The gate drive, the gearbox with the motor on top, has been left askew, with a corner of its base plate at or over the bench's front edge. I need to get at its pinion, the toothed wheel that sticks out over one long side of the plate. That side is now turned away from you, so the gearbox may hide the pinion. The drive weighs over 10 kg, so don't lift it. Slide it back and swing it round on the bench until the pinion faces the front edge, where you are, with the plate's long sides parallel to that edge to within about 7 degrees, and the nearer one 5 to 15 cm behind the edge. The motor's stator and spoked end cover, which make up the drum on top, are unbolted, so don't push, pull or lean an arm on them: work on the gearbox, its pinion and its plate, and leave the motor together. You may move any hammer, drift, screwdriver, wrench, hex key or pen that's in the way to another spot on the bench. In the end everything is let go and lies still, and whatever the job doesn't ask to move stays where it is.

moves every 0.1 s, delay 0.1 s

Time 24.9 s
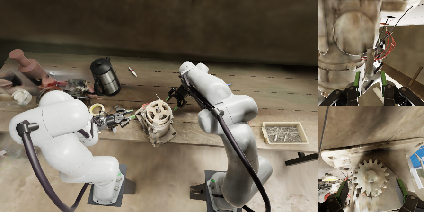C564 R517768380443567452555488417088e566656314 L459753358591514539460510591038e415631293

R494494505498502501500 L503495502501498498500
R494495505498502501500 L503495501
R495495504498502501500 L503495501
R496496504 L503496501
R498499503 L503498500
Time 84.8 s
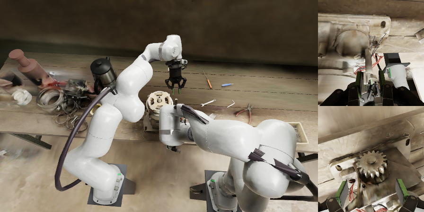C564 R520756333478591536406470517088e581629270 L526742392511580441599494510034e457673333

R507474482498497504500 L494484518507498500500
R504486487499497502500 L496491512505499501500
R502493491e512499496 L497495508503500501500
R501497493 L498497506
R501499495 L498498506
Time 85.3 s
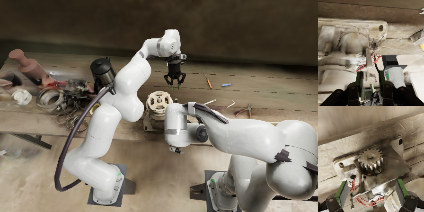C564 R521748329474590535407467516088e594627269 L525738396513583446599492512034e456672333

R501499496 L498498506
R501500497 L498498505
R501500497 L499498505
R501499497 L499500503
R500498498
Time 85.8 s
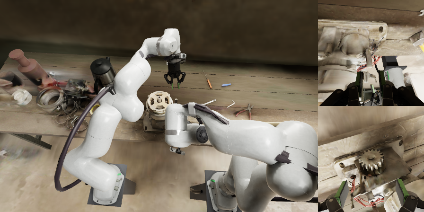C564 R522748328474590534407467515088e594627268 L524737398513584447599492512034e456672333

R499498499 L501502499
R498498500 L501502499
R498497500 L501502499
R498497501
R499498501
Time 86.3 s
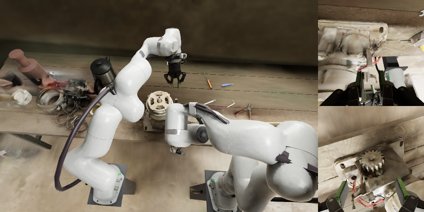C564 R522748328474590534407467515088e594627268 L524737398512584447599493511034e457672332

R499498501
hold
hold
hold
hold
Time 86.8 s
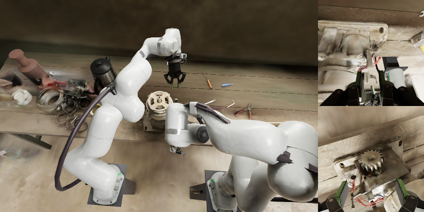C564 R522747328474590534407467515088e595627268 L524737398512584447599493511034e457673333

hold
hold
hold
hold
hold
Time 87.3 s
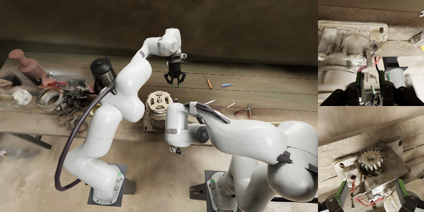C564 R522747328474590534407467515088e595627268 L524737398512584447599493511034e457673333

hold
hold
hold
hold
hold
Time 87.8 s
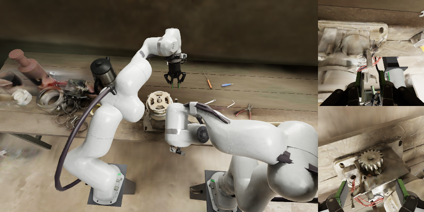C564 R522747328474590534407467515088e595627268 L524737398512584447599493511034e457673333

done
